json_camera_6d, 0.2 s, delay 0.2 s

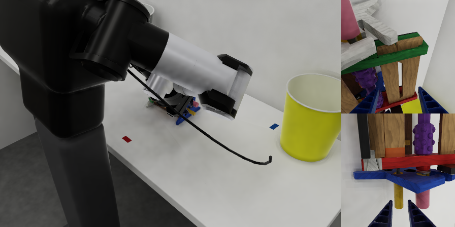R 66 -17 1229, 26 30 92, 55 -83 11, 21. L 16 -121 1303, 65 44 61, 53 -85 5, 54. Camera 822, -1 -78 -62
{"right": {"position": [0.066, -0.017, 1.229], "rotation": [-0.794, -0.477, 0.376, 0.550, -0.827, 0.113], "gripper": 0.021}, "left": {"position": [0.016, -0.121, 1.303], "rotation": [-0.544, -0.288, 0.788, 0.526, -0.849, 0.052], "gripper": 0.054}}

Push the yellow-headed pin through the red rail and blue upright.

{"right": {"position": [0.065, -0.075, 1.204], "rotation": [-0.875, -0.455, 0.166, 0.480, -0.860, 0.173], "gripper": 0.000}, "left": {"position": [-0.007, -0.156, 1.307], "rotation": [-0.575, -0.174, 0.799, 0.627, -0.722, 0.293], "gripper": 0.003}}
